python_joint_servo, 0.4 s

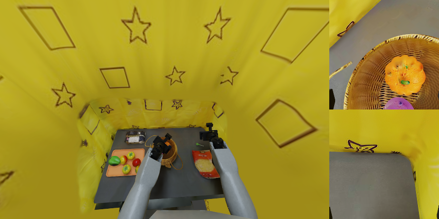R joints 7 -8 -1 99 -1 -41 1, 588 -290 254, 78 -7 -63, 1 -99 12, 89. L joints -11 7 -18 -104 -29 41 24, 511 62 232, 66 -25 -70, -58 -77 -27, 89. Torso joints -66. Base. Camera 158 61 985, 69 0 -73, 0 -100 0
right.servo_j([0.115, -0.146, -0.016, 1.722, -0.017, -0.719, 0.011])
right.gripper.move(0.089)
left.servo_j([-0.186, 0.115, -0.306, -1.807, -0.512, 0.714, 0.416])
left.gripper.move(0.089)
torso.move(-0.066)
base.move(0.000, 0.000, 0.000)

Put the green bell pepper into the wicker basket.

left.servo_j([-0.164, 0.105, -0.185, -1.763, -0.713, 0.539, 0.587])
left.gripper.move(0.090)
